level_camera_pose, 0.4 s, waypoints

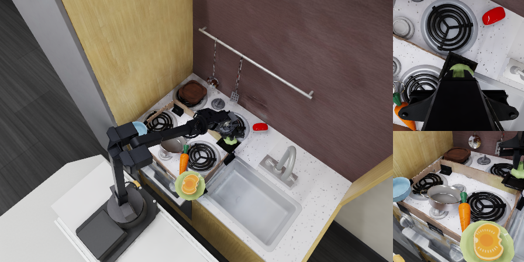R 109 771 441, 17 96 23, 94 -9 -34, 14. Camera 946, 1 86 51, 100 -1 0
R527693360517596523594491466014

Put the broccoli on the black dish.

R527697362516596524594492467000
